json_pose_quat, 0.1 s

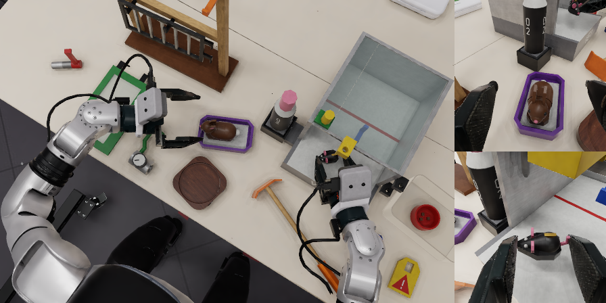R 387 -111 97, 71 62 -34, 66 -75 0, 45. L 322 142 104, 58 -77 -26, -80 -60 0, 77. Camera 145 -36 849, 20 12 -97, 52 -85 0
{"right": {"position": [0.387, -0.111, 0.097], "rotation": [0.202, -0.766, -0.287, -0.538], "gripper": 0.045}, "left": {"position": [0.322, 0.142, 0.104], "rotation": [0.271, 0.709, -0.354, 0.546], "gripper": 0.077}}

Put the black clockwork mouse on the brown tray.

{"right": {"position": [0.388, -0.111, 0.100], "rotation": [0.203, -0.765, -0.286, -0.540], "gripper": 0.000}, "left": {"position": [0.323, 0.142, 0.104], "rotation": [0.270, 0.709, -0.354, 0.546], "gripper": 0.076}}
